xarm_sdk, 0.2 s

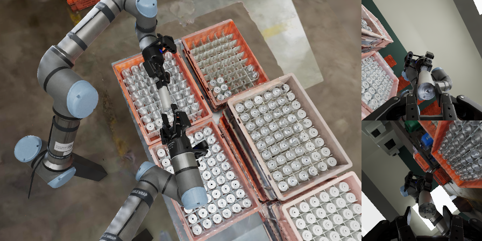R 525 -19 448, 39 91 -13, -60 14 -79, 63. L 565 70 436, -38 -91 14, -44 32 84, 35. Camera 370 -273 1265, 19 24 -95, 78 -63 0
right.set_servo_cartesian([525.0, -19.0, 447.8, -99.4, 36.9, -28.8])
right.set_gripper_position(608)
left.set_servo_cartesian([565.1, 70.3, 435.5, 80.5, -31.6, -17.9])
left.set_gripper_position(337)

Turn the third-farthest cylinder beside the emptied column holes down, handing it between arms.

right.set_servo_cartesian([518.7, -39.9, 449.1, -101.5, 35.7, -31.9])
right.set_gripper_position(597)
left.set_servo_cartesian([567.8, 65.9, 425.5, 89.8, -32.2, -22.8])
left.set_gripper_position(0)
